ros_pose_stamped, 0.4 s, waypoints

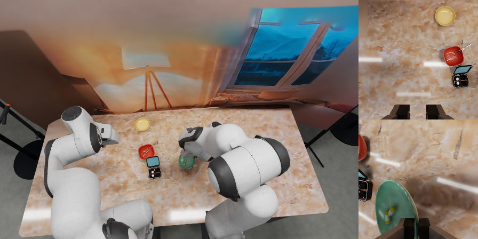R 329 -101 114, -10 34 -93, 25 -90 -36, 5. L 322 341 325, 1 -2 -100, 2 -100 2, 16. Camera -99 -12 1235, 51 -1 -86, -5 -100 -2
right_pose: {position: {x: 0.3286, y: -0.1007, z: 0.1137}, orientation: {x: -0.974, y: -0.135, z: 0.029, w: 0.180}}
right_gripper: {position: 0.0048}
left_pose: {position: {x: 0.3221, y: 0.3413, z: 0.3254}, orientation: {x: 1.000, y: 0.009, z: 0.007, w: 0.008}}
left_gripper: {position: 0.0163}

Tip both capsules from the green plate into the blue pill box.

right_pose: {position: {x: 0.3024, y: -0.0472, z: 0.1185}, orientation: {x: -0.984, y: -0.090, z: 0.013, w: 0.153}}
right_gripper: {position: 0.0000}
left_pose: {position: {x: 0.3221, y: 0.3413, z: 0.3255}, orientation: {x: 1.000, y: 0.009, z: 0.007, w: 0.008}}
left_gripper: {position: 0.0176}
